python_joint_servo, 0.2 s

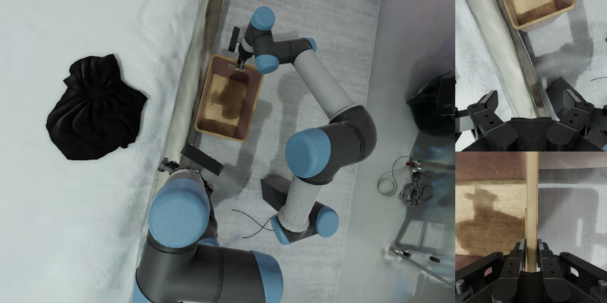R joints -177 -35 68 -117 -87 -64, 741 -62 252, -10 4 -99, 91 -39 -11, 13. L joints -204 -118 117 -88 -91 18, 320 250 611, -2 -1 -100, -67 -74 2, 85. Camera 418 221 1124, -11 -18 -98, -15 -97 20
right.servo_j([-3.083, -0.619, 1.193, -2.045, -1.521, -1.110])
right.gripper.move(0.013)
left.servo_j([-3.562, -2.052, 2.036, -1.543, -1.583, 0.313])
left.gripper.move(0.085)

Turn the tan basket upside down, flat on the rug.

right.servo_j([-3.140, -0.741, 1.404, -2.162, -1.528, -1.039])
right.gripper.move(0.000)
